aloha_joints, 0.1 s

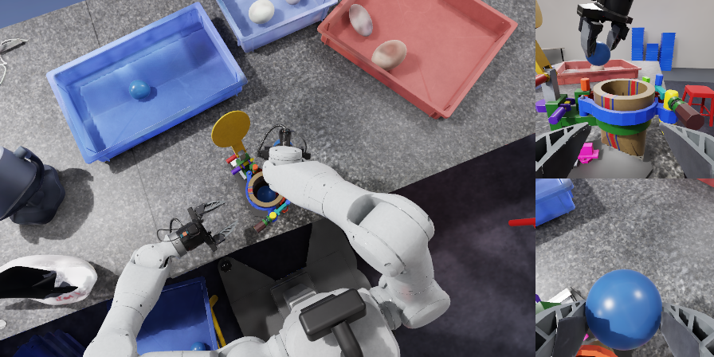R joints 61 -102 -72 -103 -138 5 -33, 482 -109 243, 44 -23 -87, -47 -88 0, 56. L joints 157 28 -115 -97 -85 -40 -46, 382 121 198, 16 -97 -17, -99 -16 -1, 65. Camera 191 77 1257, 22 -10 -97, -41 -91 0
[2.737, 0.485, -2.001, -1.699, -1.489, -0.702, -0.806, 0.82, 1.069, -1.784, -1.262, -1.797, -2.400, 0.086, -0.579, 0.71]

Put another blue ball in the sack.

[2.737, 0.485, -2.001, -1.699, -1.489, -0.702, -0.806, 0.81, 1.116, -1.792, -1.162, -1.861, -2.357, 0.002, -0.617, 0.18]
